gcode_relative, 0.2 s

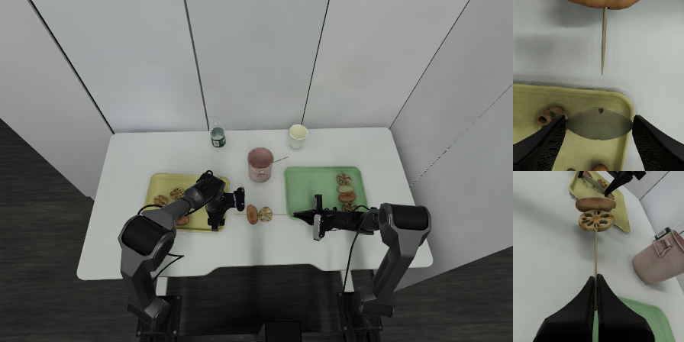R 294 -135 66, 31 86 -40, 81 -2 59, 1. L 301 136 61, 2 0 -100, -100 2 -2, 68. Camera -96 30 1034, 50 -2 -86, -2 -100 2

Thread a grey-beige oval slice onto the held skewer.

T1 G91 G1 X0.0 Y0.0 Z0.0 A0.0 B0.0 C0.0 S0.0
T2 G91 G1 X0.0 Y0.5 Z0.1 A0.0 B0.0 C0.0 S65.7
